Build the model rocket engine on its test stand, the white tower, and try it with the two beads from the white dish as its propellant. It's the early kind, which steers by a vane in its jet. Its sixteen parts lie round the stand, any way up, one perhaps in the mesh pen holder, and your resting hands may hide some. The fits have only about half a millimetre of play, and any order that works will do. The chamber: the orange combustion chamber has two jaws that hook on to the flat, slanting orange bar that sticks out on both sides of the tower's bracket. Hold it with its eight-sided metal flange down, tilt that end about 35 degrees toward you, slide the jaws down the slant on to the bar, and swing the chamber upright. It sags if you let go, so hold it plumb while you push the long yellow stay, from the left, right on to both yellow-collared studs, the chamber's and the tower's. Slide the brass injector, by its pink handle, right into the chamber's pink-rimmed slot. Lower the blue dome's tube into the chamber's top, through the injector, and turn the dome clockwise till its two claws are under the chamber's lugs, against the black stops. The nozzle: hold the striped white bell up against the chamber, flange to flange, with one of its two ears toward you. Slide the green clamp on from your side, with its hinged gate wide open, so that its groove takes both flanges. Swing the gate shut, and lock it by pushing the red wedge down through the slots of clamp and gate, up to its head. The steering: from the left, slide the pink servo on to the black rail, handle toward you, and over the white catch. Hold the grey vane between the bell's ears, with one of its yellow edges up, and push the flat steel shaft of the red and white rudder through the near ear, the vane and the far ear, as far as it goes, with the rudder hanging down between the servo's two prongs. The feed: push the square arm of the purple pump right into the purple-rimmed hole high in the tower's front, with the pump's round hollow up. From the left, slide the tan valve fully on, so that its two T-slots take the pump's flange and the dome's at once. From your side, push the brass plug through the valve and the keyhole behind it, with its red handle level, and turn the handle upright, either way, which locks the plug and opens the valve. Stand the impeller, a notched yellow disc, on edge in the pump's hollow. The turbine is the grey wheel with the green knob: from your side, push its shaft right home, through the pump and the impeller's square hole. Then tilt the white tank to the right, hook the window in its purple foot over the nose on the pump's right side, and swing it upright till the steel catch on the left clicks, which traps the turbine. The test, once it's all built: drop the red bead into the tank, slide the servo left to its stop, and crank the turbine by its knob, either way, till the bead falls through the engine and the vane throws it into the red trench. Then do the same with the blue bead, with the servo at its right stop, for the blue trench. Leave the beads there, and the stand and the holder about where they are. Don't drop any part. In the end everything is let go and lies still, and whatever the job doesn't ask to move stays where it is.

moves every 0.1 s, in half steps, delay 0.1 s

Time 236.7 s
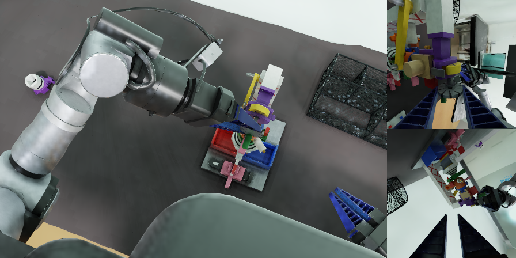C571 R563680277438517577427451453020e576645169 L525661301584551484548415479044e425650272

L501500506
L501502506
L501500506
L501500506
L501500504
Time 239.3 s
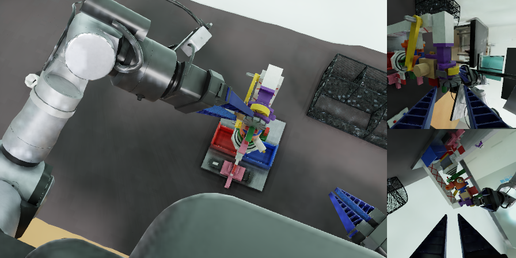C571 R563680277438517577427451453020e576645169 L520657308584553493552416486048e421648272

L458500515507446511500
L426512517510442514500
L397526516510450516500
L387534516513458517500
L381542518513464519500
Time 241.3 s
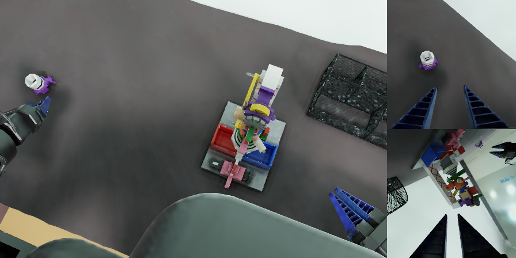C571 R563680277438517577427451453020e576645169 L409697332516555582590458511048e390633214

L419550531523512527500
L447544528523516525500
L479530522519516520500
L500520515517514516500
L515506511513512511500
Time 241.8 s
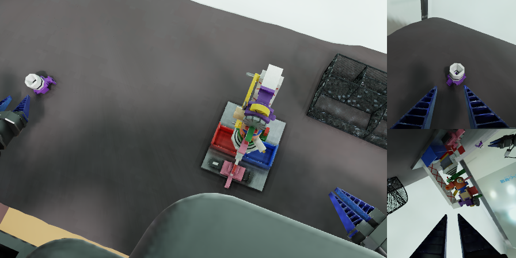C571 R563680277438517577427451453020e576645169 L395707339516539591597478492048e384630228

L518500506509510510500
L515502509505506505500
L508506516
L503504512
L501500504
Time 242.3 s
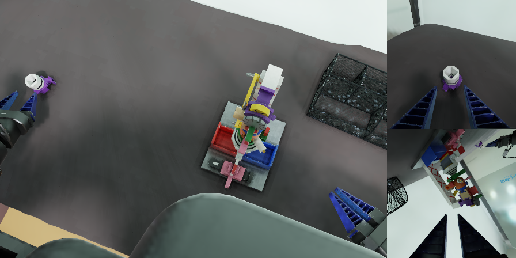C571 R563680277438517577427451453020e576645169 L398708342520535592598484485048e385633231

hold
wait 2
L504506516
L509510529
L509508529
L505510521
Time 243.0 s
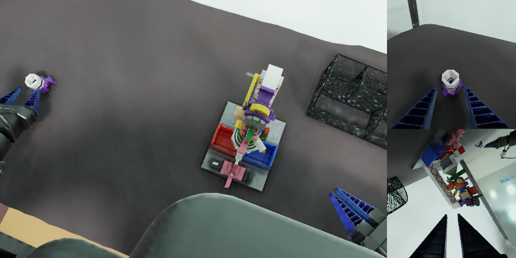C571 R563680277438517577427451453020e576645169 L399709346520534592598484485048e386635235

L502510518
L504506516
L503504514
L503504512
L501504510
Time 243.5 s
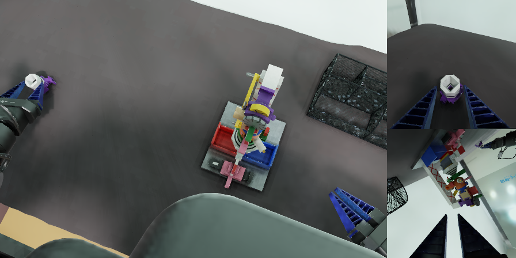C571 R563680277438517577427451453020e576645169 L400711350520535592598484485048e387637239

L501504510
L502504510
L502502508500498498474
L501500504500498498474
L500500500500500500486
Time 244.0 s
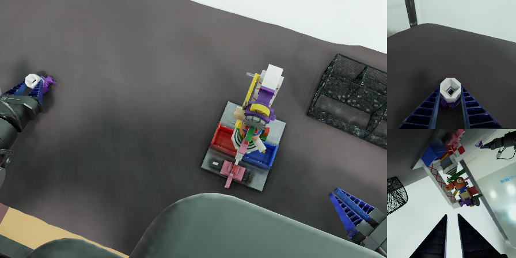C571 R563680277438517577427451453020e576645169 L400711352520535592598484485034e388637241

L502500500500500500491
L502500500500500500491
L502500500500500500491
L502486500
L502470500
L502456508
L504448516500502498490
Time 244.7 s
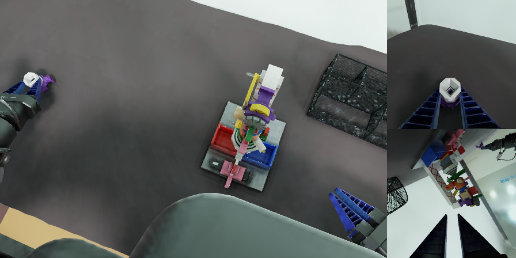C571 R563680277438517577427451453020e576645169 L400708352519535592598484486032e387635240

L531446542502514500490
L557450564502524501490
L585440559501526506490
L595432542502526510490
L610424526502526510490
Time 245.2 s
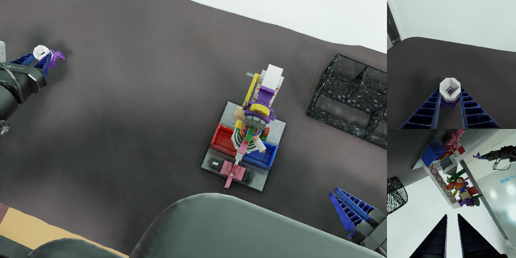C571 R563680277438517577427451453020e576645169 L413694363532536587595487471032e382628248

L611424515502524510490
L616424501502522510490
L614426496501520510490
L617426489501520510490
L617428483501520512490
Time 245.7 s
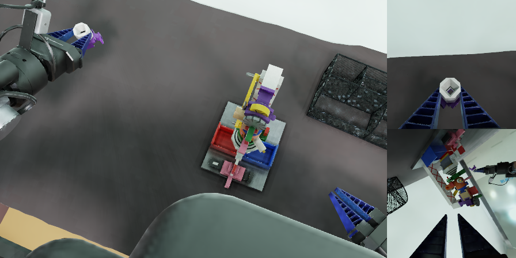C571 R563680277438517577427451453020e576645169 L442677364545541580588496452032e381624254

L618430476501518512490
L617430474501518510490e510480555
L618434468501518510490e515474566
L616440462502518514490
L619442457499518513490
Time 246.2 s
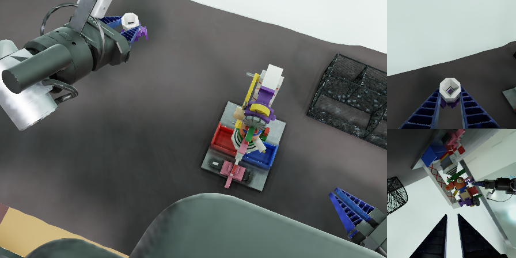C571 R563680277438517577427451453020e576645169 L471661357551547572579506440032e385622266

L619442457499518513490
L618446452499518513490
L617448448499518513490
L618450443499516513490
L617454441499516513490
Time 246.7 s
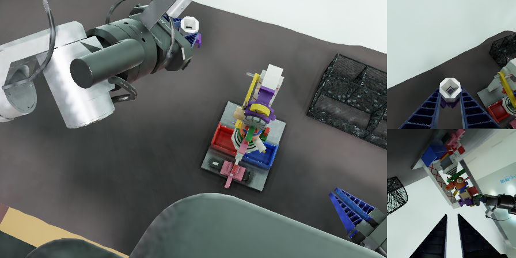C571 R563680277438517577427451453020e576645169 L500648345553556563569515429032e403622286

L616460436499518513490e617480569
L610464437498518515490e622472558
L608472431498518517490
L608476429500518515490
L600492421500520516490
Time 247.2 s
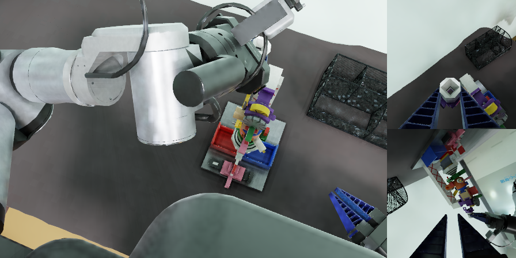C571 R563680277438517577427451453020e576645169 L529639328554565553554521419032e434618301

L592506417501520518490e607456508
L561528423500520516490e569466503
L531540434503518514490
L496546453503514512490
L476540469504512507490
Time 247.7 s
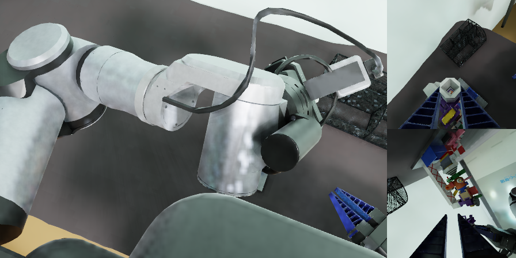C571 R563680277438517577427451453020e576645169 L545646307553572544535529411032e453612303

L466528490505506505490e465488509
L468518496505504503490e468476512
L474504504
L479504505
L488502503
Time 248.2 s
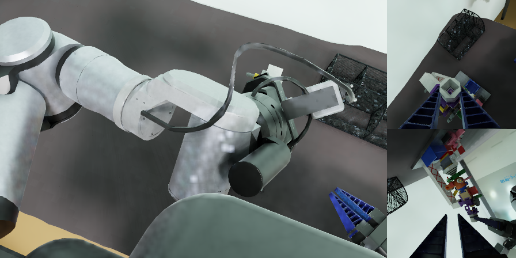C571 R563680277438517577427451453020e576645169 L538650307553572545531533411032e447611304

hold
hold
hold
L496500501497500497490
L490500502496500491490
L488500503498500490490
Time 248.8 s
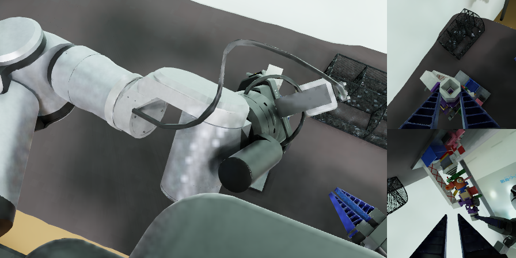C571 R563680277438517577427451453020e576645169 L536650307555571544532531410032e444611304

L492500502
L494500501
L495500503e493486504
L493500504e491486504
L494500501
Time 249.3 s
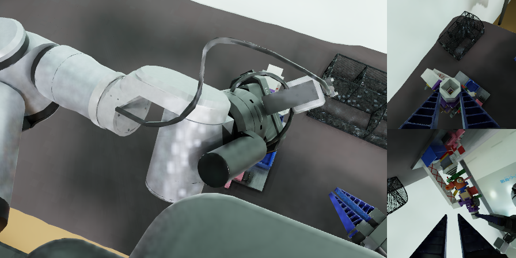C571 R563680277438517577427451453020e576645169 L534650308557570543533529410032e439611304

hold
hold
hold
L495502503496500491490
L491502504491500480490
L487502505487498474490
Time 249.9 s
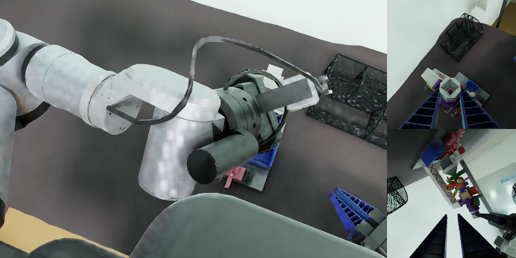C571 R563680277438517577427451453020e576645169 L533650308561568542534525409032e434612303

L486502503489500474490
L486502503491500480490
L490502502492500484490
L493500504494500485490
L493500504494498485490
